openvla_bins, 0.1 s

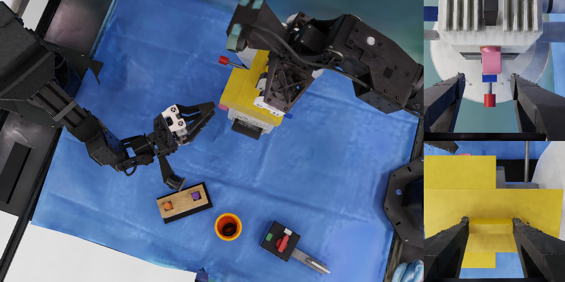R 94 -113 646, -30 4 95, 38 -91 15, 36. L -5 -63 779, 88 -46 10, -1 20 98, 38. Camera 911, 0 -20 -98

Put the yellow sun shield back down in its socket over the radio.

128 128 128 128 128 128 0 128 128 128 128 128 128 138
